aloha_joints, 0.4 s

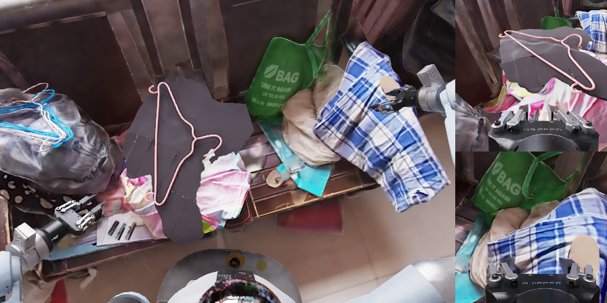R joints 54 43 -117 53 81 -19 -50, 661 -428 297, 36 32 -88, 68 -73 1, 72. L joints 131 -55 -104 -127 -47 26 55, 270 387 352, 68 -43 -59, -53 -85 0, 30. Camera 132 20 1319, 30 2 -95, 7 -100 0
[2.284, -0.953, -1.822, -2.213, -0.822, 0.450, 0.965, 0.29, 0.950, 0.751, -2.045, 0.922, 1.413, -0.327, -0.877, 0.69]

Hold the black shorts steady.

[2.285, -0.763, -1.838, -2.267, -0.968, 0.590, 0.749, 0.29, 0.991, 0.750, -2.074, 1.061, 1.305, -0.211, -0.910, 0.70]
